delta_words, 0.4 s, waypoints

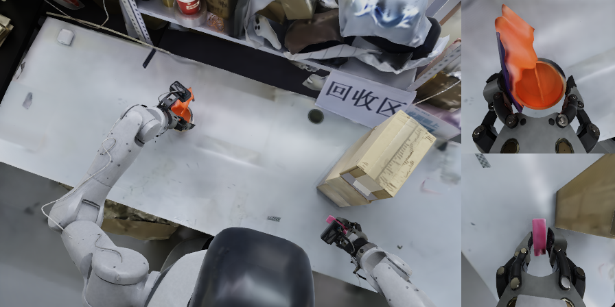R 356 1136 14, -31 77 56, 60 -30 74, 27. L -175 1124 393, 34 86 39, 75 0 -66, 102. Camera 1206, 0 98 22, 100 0 0

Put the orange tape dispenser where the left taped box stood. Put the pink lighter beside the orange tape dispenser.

R left 54 up 2 away 23 tipaway 1 ccw 3 tipright 1 close 20 L right 64 down 16 away 3 cw 9 close 30
